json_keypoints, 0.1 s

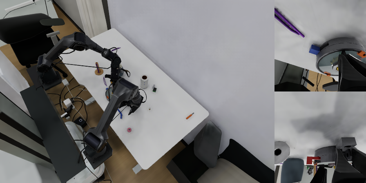R 302 -57 27, -12 66 -74, -99 -17 0, 22. L 325 58 53, -28 -19 -94, 58 -82 -1, 5. Camera -2 -611 1095, 34 43 -84, 78 -62 0
{"right": {"points": [315.8, -136.8, 115.6, 322.5, -53.6, 26.9, 281.4, -60.6, 27.0]}, "left": {"points": [358.7, 80.8, 166.2, 332.4, 47.8, 53.2, 318.0, 68.2, 53.3]}}

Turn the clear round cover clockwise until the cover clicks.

{"right": {"points": [315.7, -136.8, 115.6, 311.7, -55.4, 26.9, 292.0, -58.8, 27.0]}, "left": {"points": [362.1, 76.6, 166.2, 332.5, 47.4, 53.2, 321.9, 64.4, 53.3]}}
